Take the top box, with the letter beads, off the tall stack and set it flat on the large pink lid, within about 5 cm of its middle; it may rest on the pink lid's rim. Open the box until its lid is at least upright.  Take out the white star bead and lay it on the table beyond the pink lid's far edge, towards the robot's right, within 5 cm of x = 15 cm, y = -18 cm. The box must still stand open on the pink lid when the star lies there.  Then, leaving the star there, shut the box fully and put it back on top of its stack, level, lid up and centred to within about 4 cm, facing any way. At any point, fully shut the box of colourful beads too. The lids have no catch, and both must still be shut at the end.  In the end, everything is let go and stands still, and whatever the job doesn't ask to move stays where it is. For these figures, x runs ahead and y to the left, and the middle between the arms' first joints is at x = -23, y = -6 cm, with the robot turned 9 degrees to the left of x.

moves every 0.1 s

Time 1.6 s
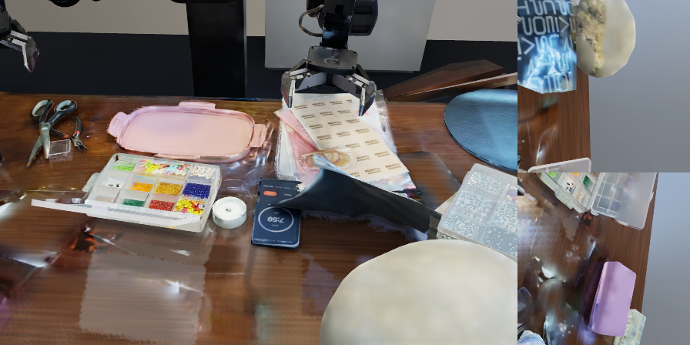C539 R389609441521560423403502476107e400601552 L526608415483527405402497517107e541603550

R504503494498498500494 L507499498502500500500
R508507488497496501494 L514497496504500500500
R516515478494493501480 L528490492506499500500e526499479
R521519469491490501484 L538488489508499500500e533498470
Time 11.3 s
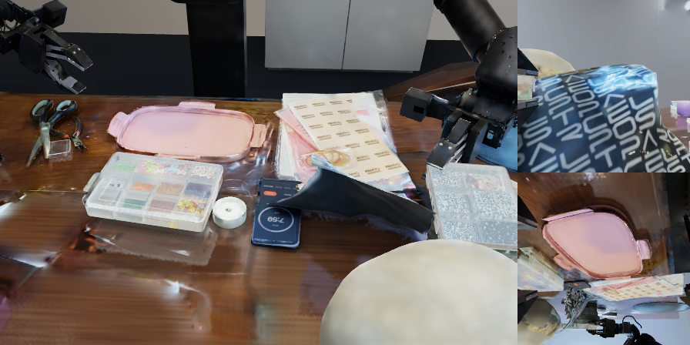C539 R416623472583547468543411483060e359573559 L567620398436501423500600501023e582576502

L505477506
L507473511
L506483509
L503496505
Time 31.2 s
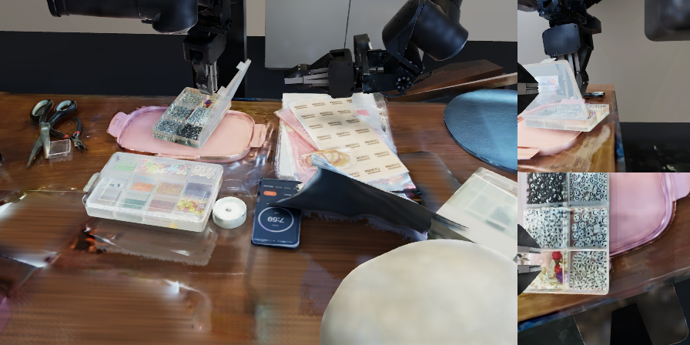C539 R475635482500600509537492593012e405565466 L515625477401514509514599499000e594569527

R471488479498499500490
R462490470497499500490
R458494466497499500490
R454498462497500500490
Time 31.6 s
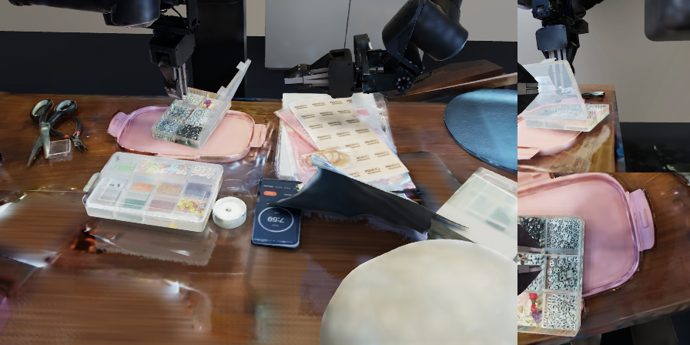C539 R461632472500600506534494594012e393561466 L515625477401514509514599499000e594569527

R454501461e467490509
R454504462498501500490e469491510
R453502460497500500490
R457502464497500500490
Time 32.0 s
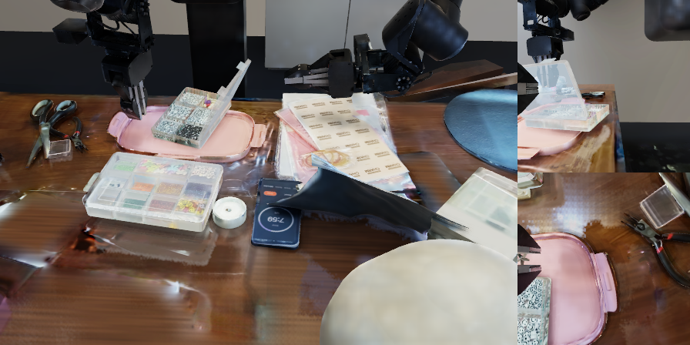C539 R440634456500600503533497594012e380556471 L515625477401514509514599499000e594569527

R457502464497500500490
R466508471
R475516479499500500490e487478501
R485525488e498484496
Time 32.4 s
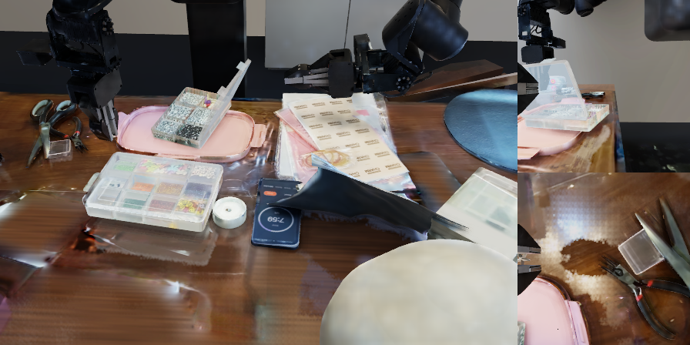C539 R429639445502600501533499594012e372551473 L515625477401514509514599499000e594569527

R488528488
R495527494
R499524498
R500519500e507501496
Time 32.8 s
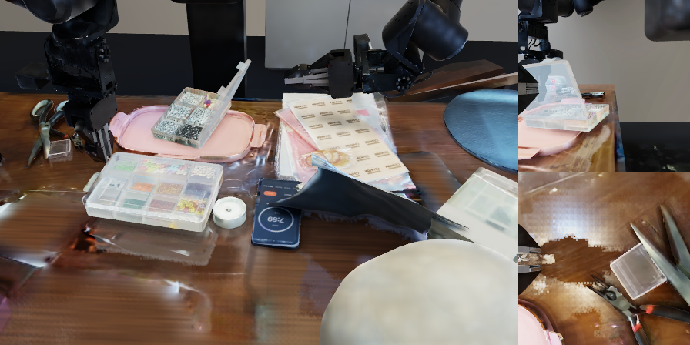C539 R427648442501600500533500594012e373551472 L515625477401514509514599499000e594569527

R500515501e506499495
R499507499
R499502498
R500500498499500500514
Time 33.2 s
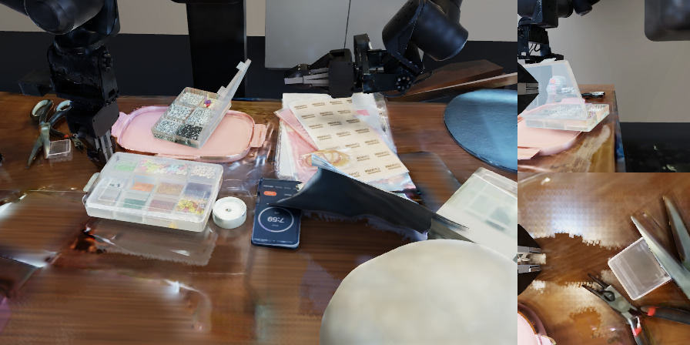C539 R427652443500600500533499594012e375551471 L515625477401514509514599499000e594569527

R500500498499500500512
R500500499500500500509
hold
hold
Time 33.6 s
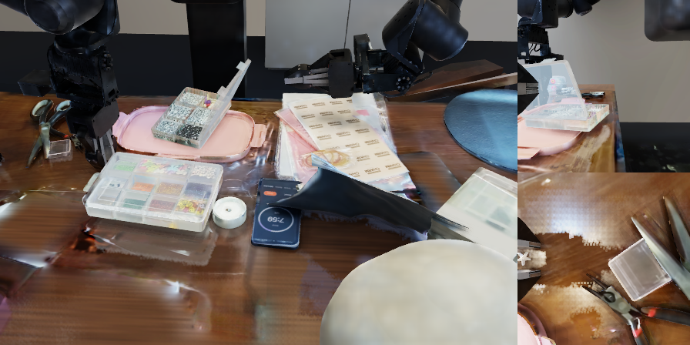C539 R427652442500600500533500594022e375550471 L515625477401514509514599499000e593570527

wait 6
R501491500 L494501496501501500500
R501482500 L487502492
R498468502 L481503488502502500500
R495460504501500500500 L480503488503502500500
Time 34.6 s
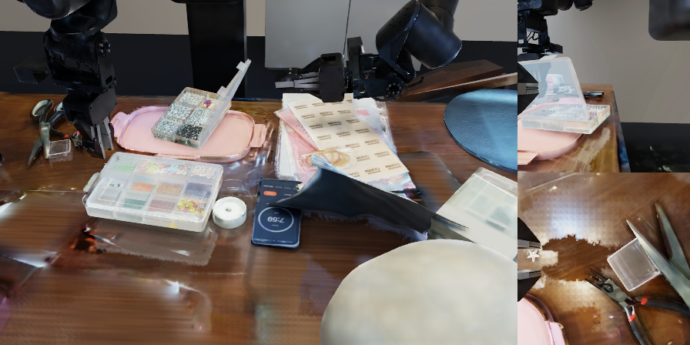C539 R427646444500600501533499594022e373548471 L510626475402514511514599501000e591574524

R482459514504500498512e477466510 L479503486502502500500
R470461524507500497512e467461520 L479503486502502500500
R461465528507500498517 L478502486503502500500
R464467527507500497511 L479503486503502500500
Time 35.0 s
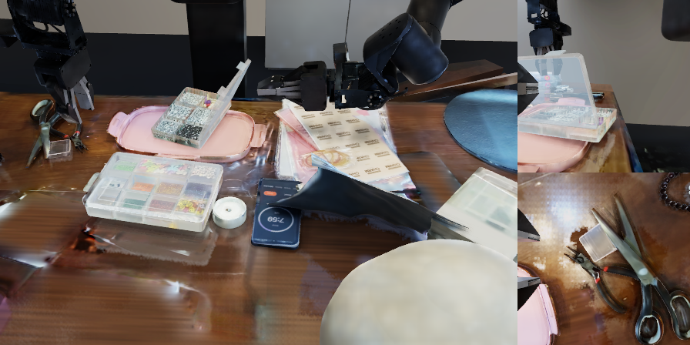C539 R416629454504599512532487594038e361535479 L500627470402513515514599505000e584581517

R470474525506500498512 L483503488e490503479
R475478519504501499507 L486502490501502500500e494499481
R483484514504500499506 L494503496
R488489510 L498501498
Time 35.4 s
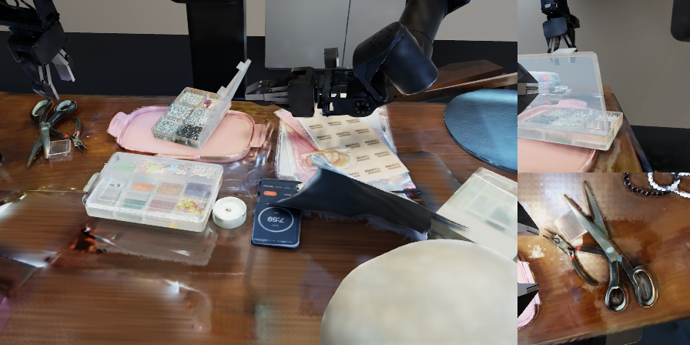C539 R407622461506598519532480593048e353529488 L496628467402513517514599506000e581582511

R495495506e496490506
R498498503e499493502
hold
hold
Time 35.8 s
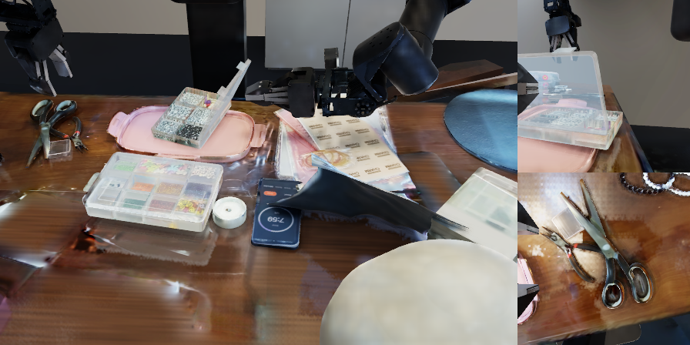C539 R406621462506598519532480593049e353527490 L496628467402513517514599506000e581582511

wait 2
L493493502500499498500
L485486504500498497500
R519506497504501499492 L477484508499498497500
R538513493508501497492 L473487512499498496500
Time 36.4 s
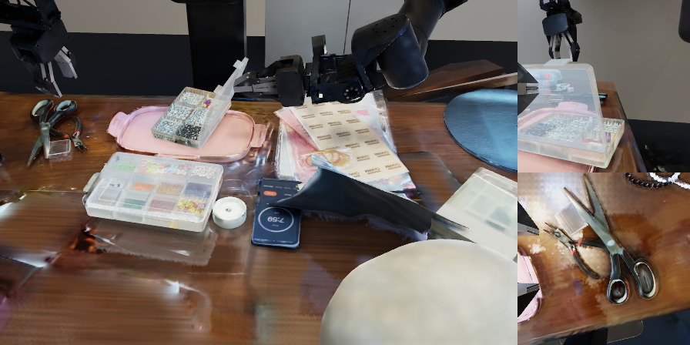C539 R411622462508597523533476591045e356528485 L489623468403518515519598506000e582582514

R547517490509500497485 L468489515500498496500
R547518492509501498489 L465492517500498496500
R548518492509501498484e543510463 L462500519500499496500
R549517492509500497489e545510467 L460506520500499496500e491511508
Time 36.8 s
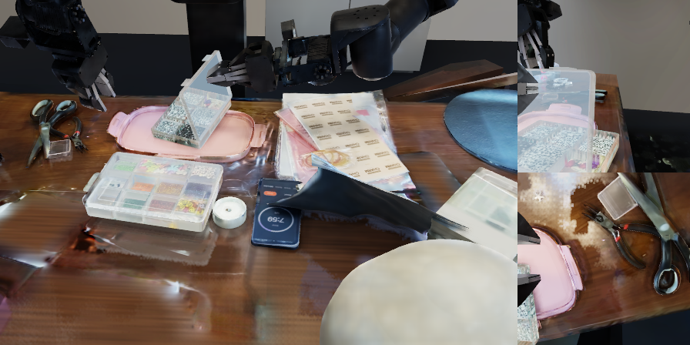C539 R428627458512594533533465587030e370532472 L477622473404525511526596505000e581584518

R547517491508500498484 L463514520500498496500
R547518492509501498489 L466519520500498496500
R549518493509501497487 L473525517501498496500
R549518492508501497492 L478528514501498496500
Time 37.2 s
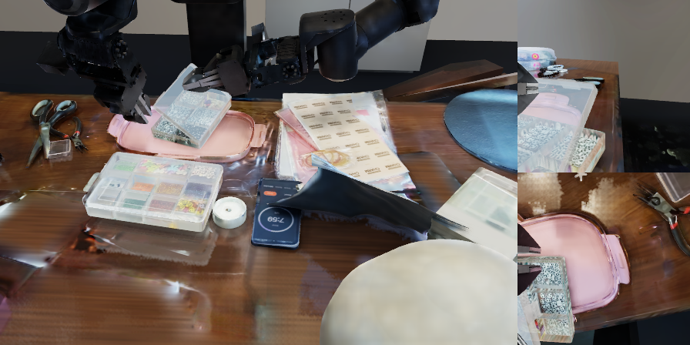C539 R448634454516587546532451581010e390538461 L463631479406533508533594506000e575590521

R540519495507501498489 L487530510501498496500
R531521497505500499493 L492528509501498497500
R516523501 L497522505501499498500
R506524505 L498517504501499498500
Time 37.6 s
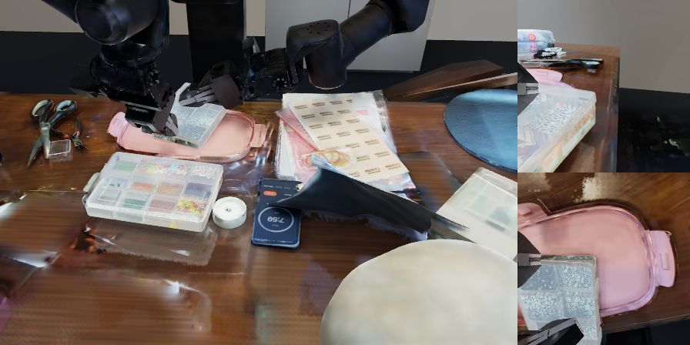C539 R459642453517584551531446578000e402545459 L460641482407537506538592507000e571593523

R500525506 L499509501
R501525506 L499502501
R503515510 L502492503500497502514
R504506513 L504483504500494504508
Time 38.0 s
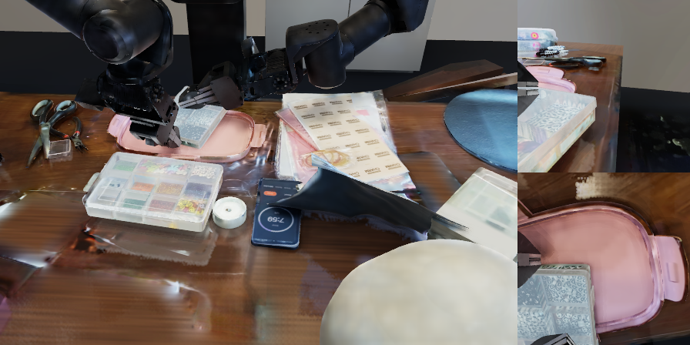C539 R459649456517585551532447578000e404549459 L460641482407537503537593508005e572592526

R506500515 L508478515499491507512
R506499515 L511478524499489508506
R506499516 L516486543500489508516
R505499515e494509504 L519492552500488508512
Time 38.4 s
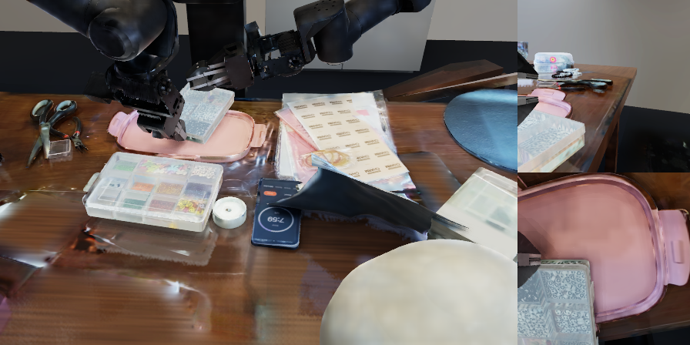C539 R461648461517585550532447579000e403551460 L465633491404525486524597509020e580585541

R505499515e494509504 L520496559501488508518
R507499516 L519495558502488508512
R505500511 L514504548502489508513
R502500505 L509512538501490507507
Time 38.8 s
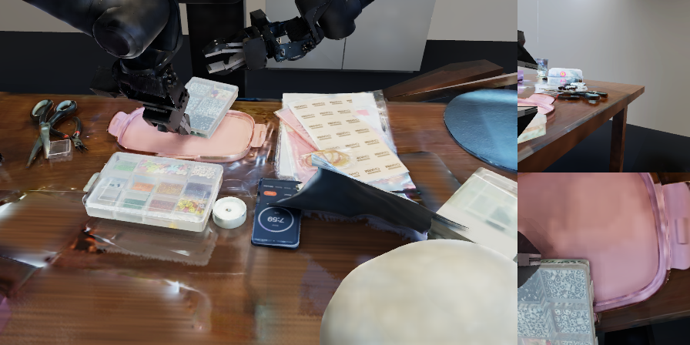C539 R463648465517585551532447578000e401552461 L472633510406513470511599510038e584575558

R498491496 L503524521501490506500
R496482490 L497530510501491506500
R495471482 L496527502500493504500
R494465480 L497520500500495503500
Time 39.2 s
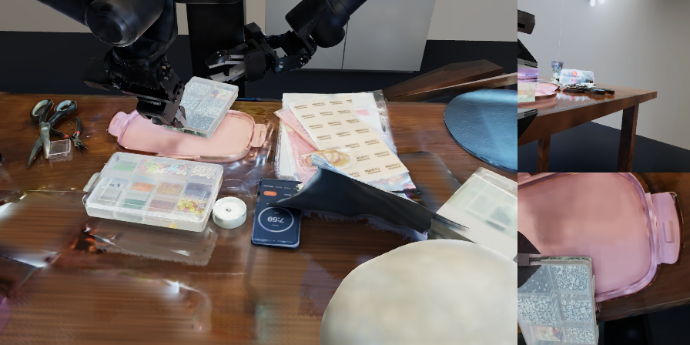C539 R461640461517584552532445578000e399548460 L472643514409507460502599512040e577579564

R486465482497500500514 L499509499500497502500
R477469487496500500507 L499503499
R464478495494500501511
R455485500491500502506e458474512
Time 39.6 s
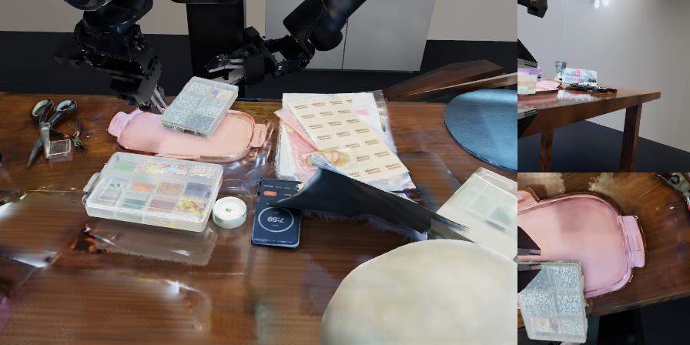C539 R451630458516587546532451582010e389539462 L472644514409506459501599512040e575580565

R451489504491500503515e456474516
R449489503491499503511
R450489504491499502516
R450489505491500502511
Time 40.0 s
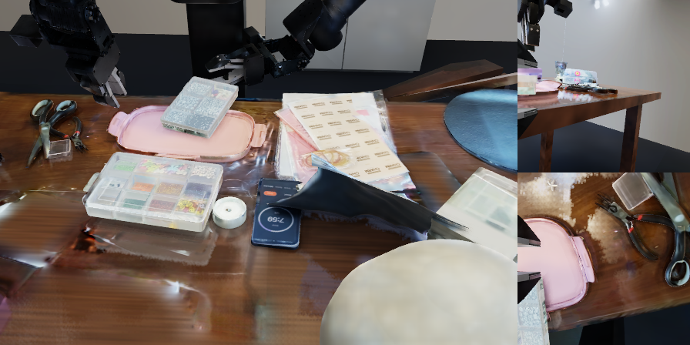C539 R433626459512593536532462587025e374531468 L471644514409506458501599512040e575580565

R450489505491500502516
R450490505491500503511
R451490506492500503516
R452489507492500502511
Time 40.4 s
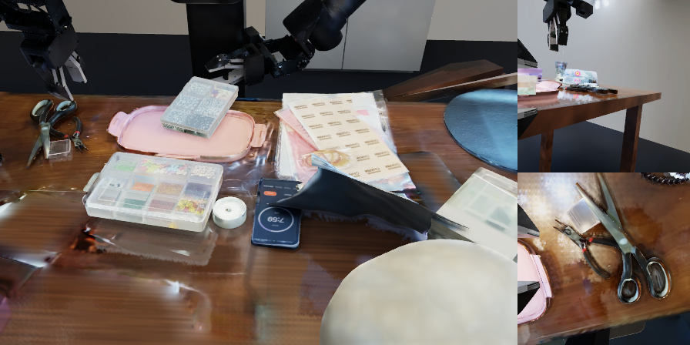C539 R411622461507597522532477592046e358526483 L471644514409506458501599512040e575580565

R471493505495500501507
R491497503e494493509
Re501495499
hold
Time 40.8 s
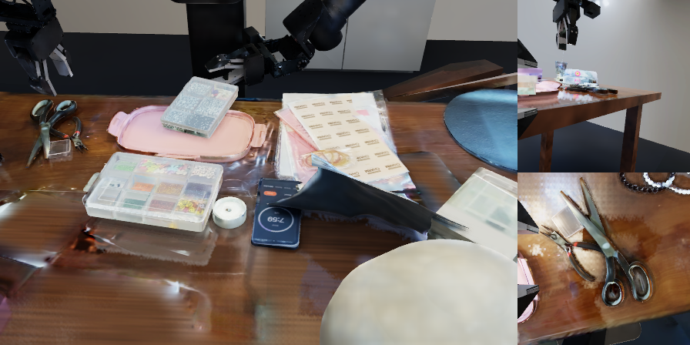C539 R406621463507598520532479592050e353524489 L471644514409506458501599512040e575581565

hold
hold
L495500493
L492500488
L492499488
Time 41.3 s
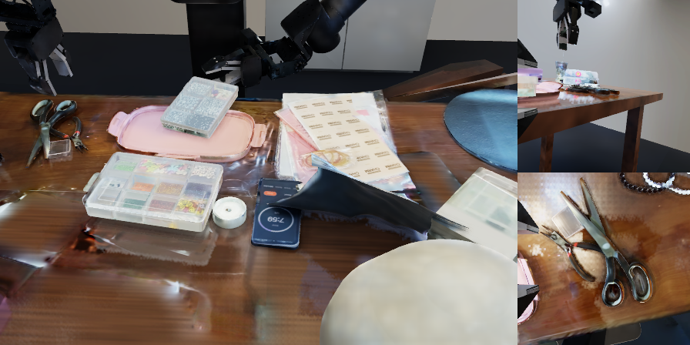C539 R406621463507598520532479592050e353524489 L469644511409506458501599512040e574582564

L493500491
L494500492
L495500493
L495501494
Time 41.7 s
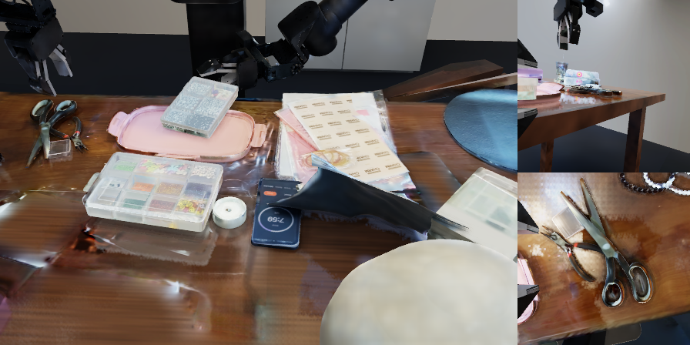C539 R406621462507598520532479592050e353524489 L467644508409506458501599512040e572584563

L495501495
L495501495
L495501495
L496501497
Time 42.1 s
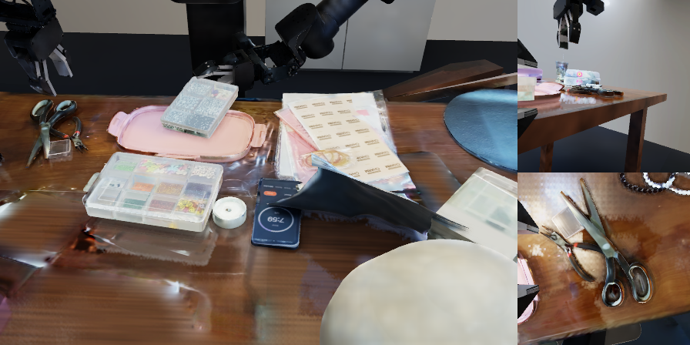C539 R406621463507598520532479592050e353524489 L465644506409506458501599512040e571585562

L498501499500500499461
L499501500500500499461
L500500500500500500473
L500499500500500500478
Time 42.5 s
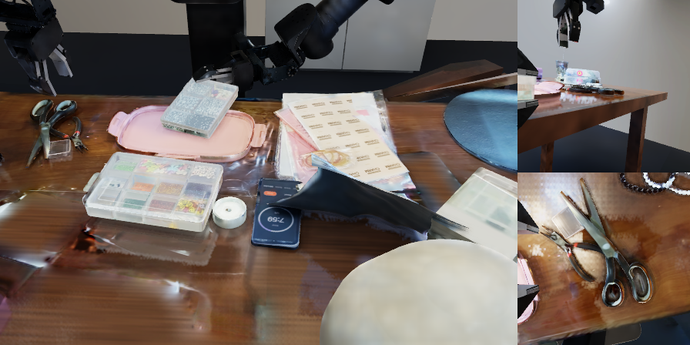C539 R406621462507598520532479592050e353524489 L465645506409506458501599511023e571585562

L500499500500500500478
L500499500500500500478
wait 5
L500494501
L500488500
L500480498
L500474496
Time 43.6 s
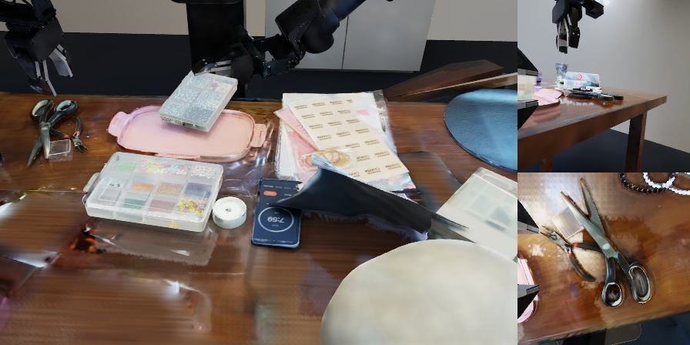C539 R406621462507598520532479592050e353524489 L465639505409507458502599512023e573584563

L500482497
L500494499
hold
hold
L504497494
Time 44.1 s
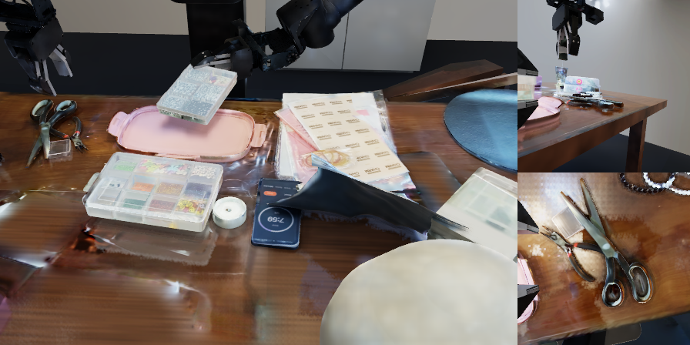C539 R406621462507598520532479592050e353524489 L465636505409506458501599512023e575582563

L507493489500499500490
L512484479499497500490
L516479471499496500490
L522474463499495499490
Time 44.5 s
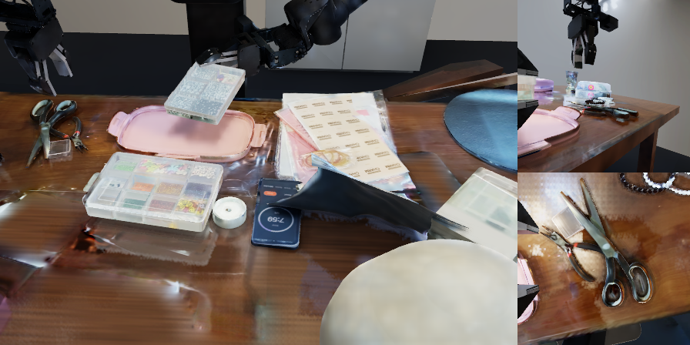C539 R406621462507598520532479592050e353524489 L470629495411507454501599512023e579579561

L525472460498495499490
L533474459497494500490
L539480460498493500490
L547486461498492499490
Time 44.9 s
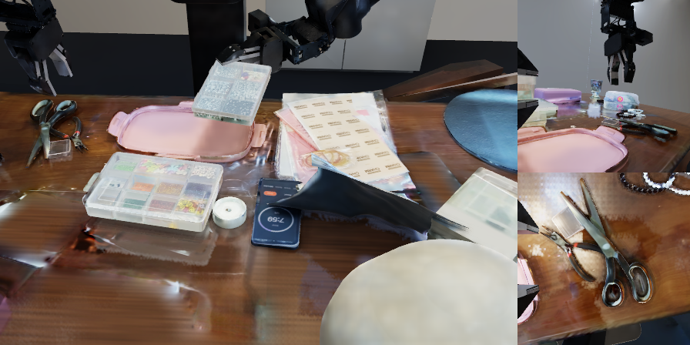C539 R406621462507598520532479592050e353524489 L482621481415506447500599511023e586574556

L552488462497491499490
L554491462497491498490
L555493463498491498490
L556493462498491498490
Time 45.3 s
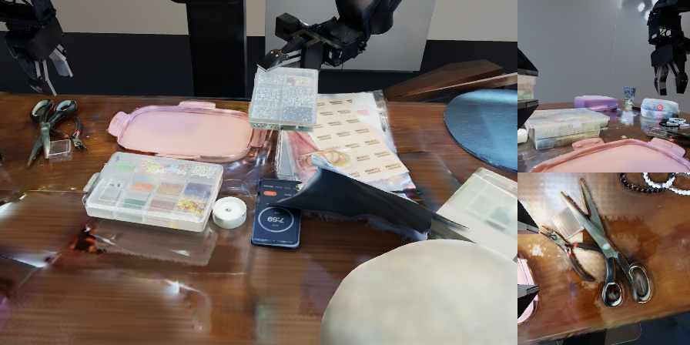C539 R406621462507598520532479592050e353524489 L506616463424505435499600508023e594564551

L556493463497491498490
L555492462497491499490
L556492462498491499490
L556492462498491498490e509484486
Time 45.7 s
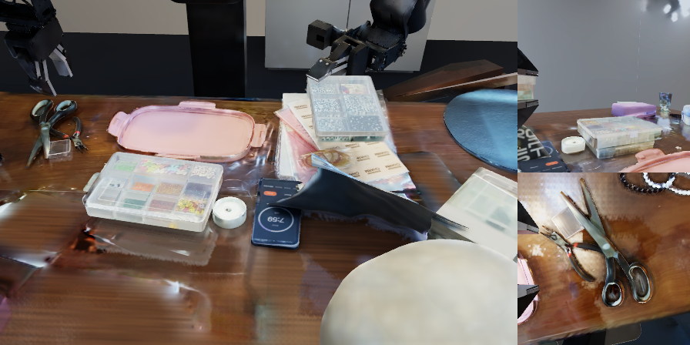C539 R406621462507598520532479592050e353524489 L528613448434503425499600505023e598557546

L556492462498491498490
L554492462498491499490
L553492460497491499490
L547493456497492498490
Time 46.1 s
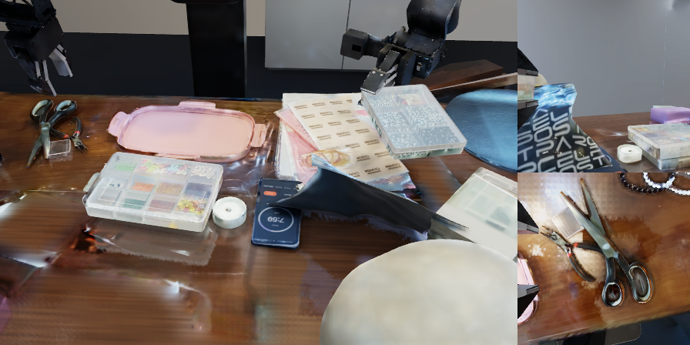C539 R406621462507598520532479592050e353524489 L549611433444503417499600504023e600555540

L542494453497492499490
L535497450498493499490
L532498447497494499490
L527497446497495500490
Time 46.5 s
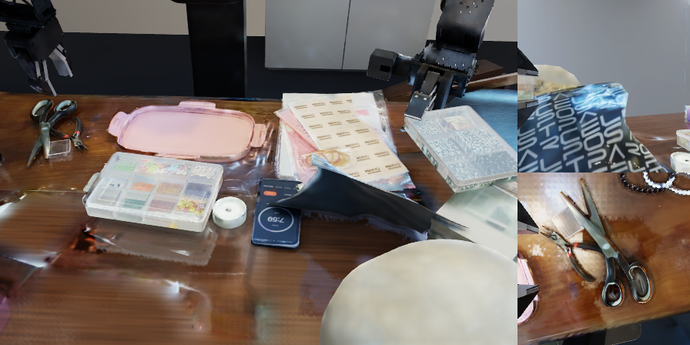C539 R406621462507598520532479592050e353524489 L561612417450503413501600503023e598562533

L526496446497495501490
L520499454497496501490
L515504461497496500490
L508508474
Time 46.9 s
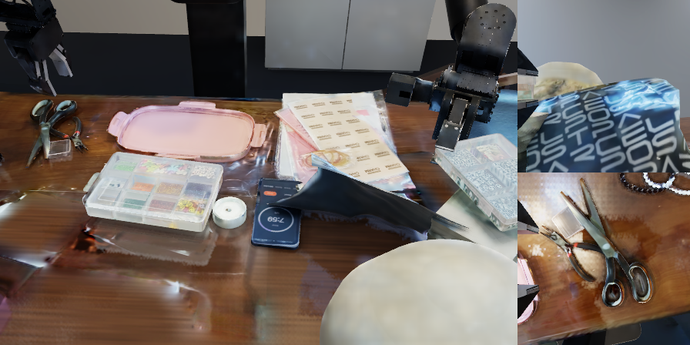C539 R406621462507598520532479592050e353524489 L570615399455501411501600501023e591573521

L503509484
L501504492
L501500496
L501497498
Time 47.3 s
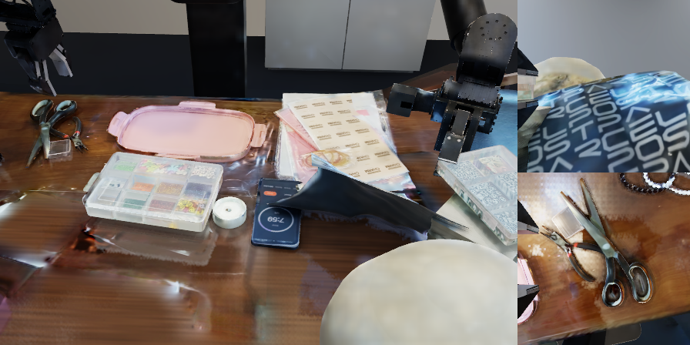C539 R406621462507598520532479592050e353524489 L570617396456501410500600500023e588575517

L500498498
L500498499
L500498499
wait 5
L500504500
L499507500
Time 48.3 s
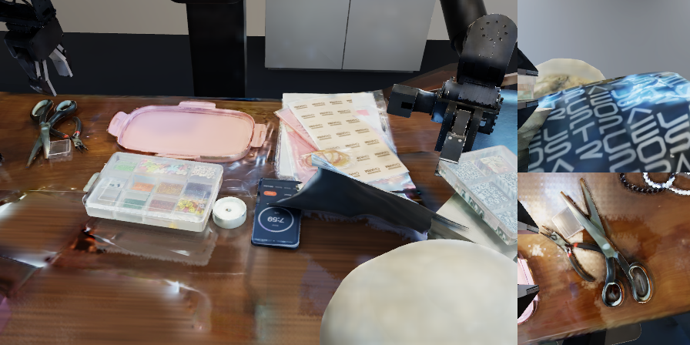C539 R406621462507598520532479592050e353524489 L570617396456500410500600500023e588576517

L499509500
L499508500
L499507500
L499508500
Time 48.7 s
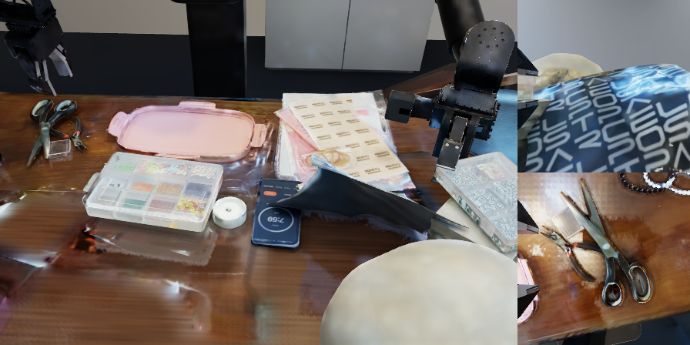C539 R406621462507598520532479592050e353524489 L570620396456500410500600500023e587577516

L499506500
L500503500501500500514
L500500500500500500514
L500501500500500500512
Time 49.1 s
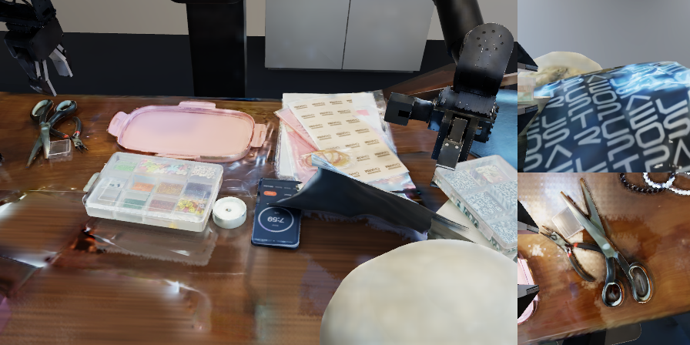C539 R406621462507598520532479592050e353524489 L570621396456500410500600500034e586577515

hold
L500502501
L499502501
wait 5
L501500508
L502500515
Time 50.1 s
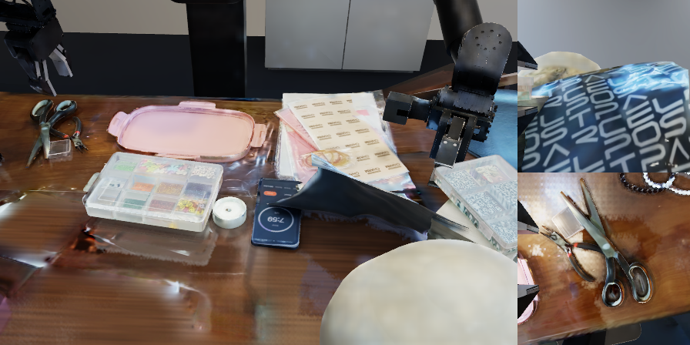C539 R406621462507598520532479592050e353524489 L570621397456500410500600500036e587577517

L504501521
L504500524
L502495529500500500508
L499490533500500500508
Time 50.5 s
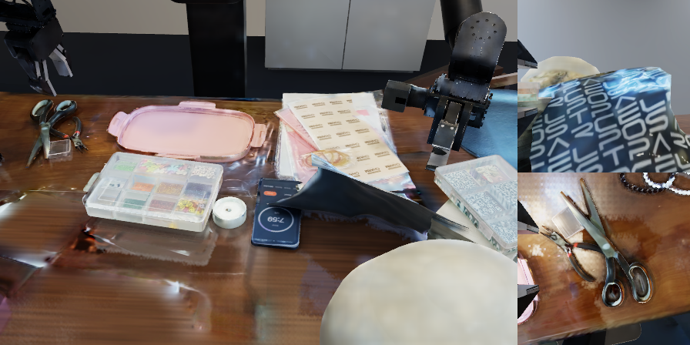C539 R406621462507598520532479592050e353524489 L571620406456499410500600499039e591574524

L495484541501501500520
L492480547501501499516
L491481545501501499522
L489486543502502500514
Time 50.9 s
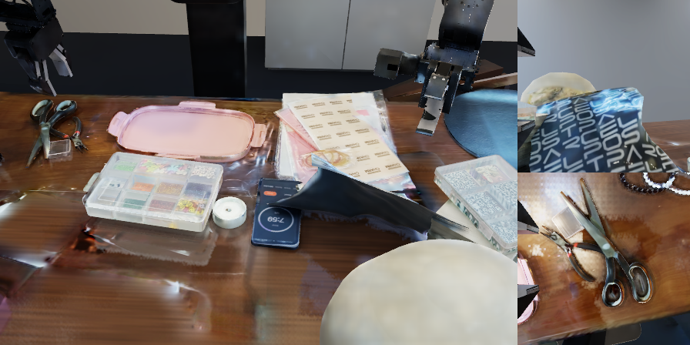C539 R406621462507598520532479592050e353524489 L569610423457498410500600498065e599557537

L491489535502501500516
L493492529502501499509
L497494521501500500509
L499495514501500500505
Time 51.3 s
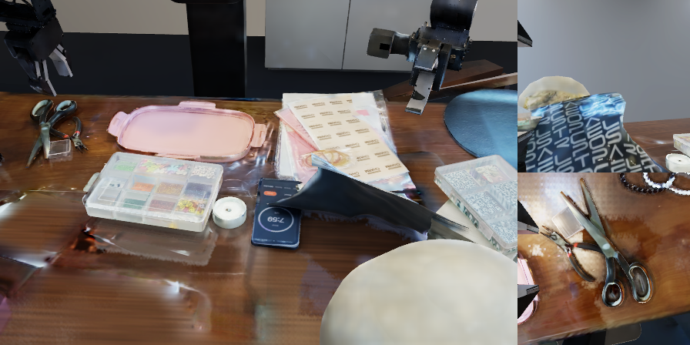C539 R406621462507598520532479592050e353524489 L566607433456500410500600500078e601549545

L499497506
L500498502
hold
hold
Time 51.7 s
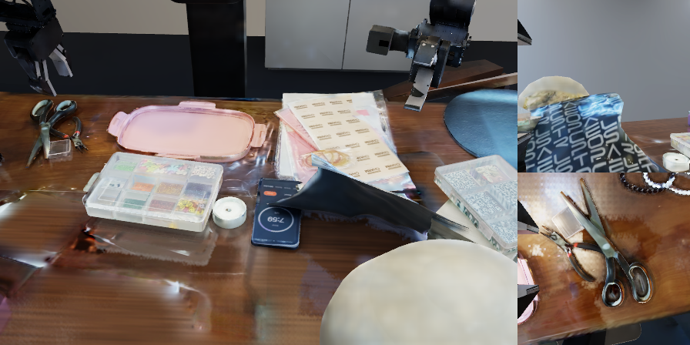C539 R406621462507598520532479592050e353524489 L566606434456501410500600500080e601549547

hold
hold
hold
hold
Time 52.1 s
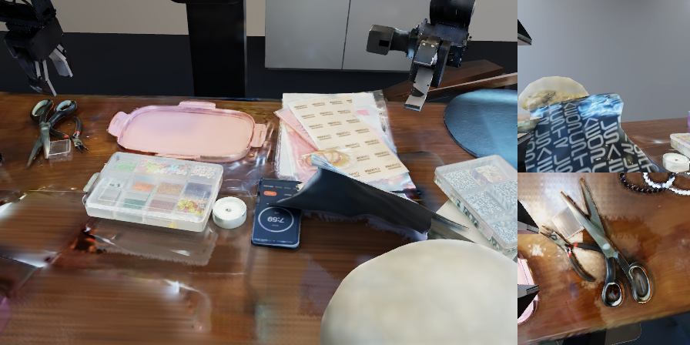C539 R406621462507598520532479592050e353524489 L566606434456500410500600500080e601549547

hold
hold
hold
hold
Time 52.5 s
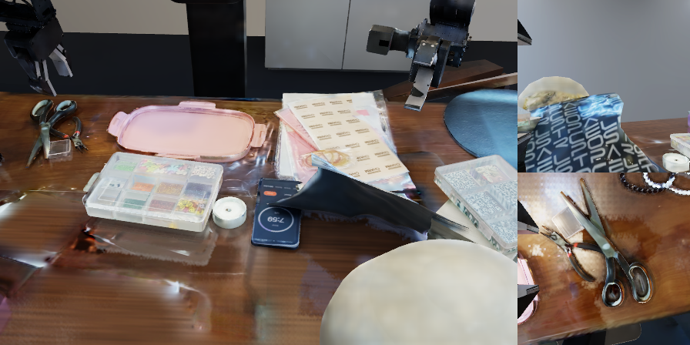C539 R406621462507598520532479592050e353524489 L566606434456500410500600500080e601549547

hold
hold
hold
hold
